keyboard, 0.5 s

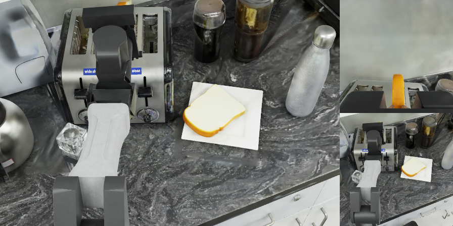R -108 658 723, -2 2 100, 100 -6 3, 9. Camera 905, -1 79 61, 100 1 0

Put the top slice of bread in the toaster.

> a1 f3 k1 z33
